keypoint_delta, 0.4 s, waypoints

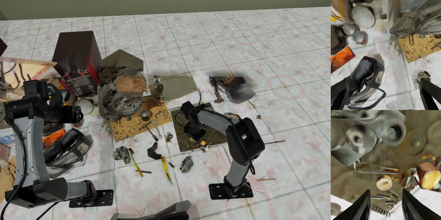R 130 888 426, -1 100 -1, 74 0 -67, 45. L -419 630 406, -1 89 46, 100 0 2, 98. Camera 929, -2 82 57, 100 2 0

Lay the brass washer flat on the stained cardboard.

R499538500501499499501499499 L500500500
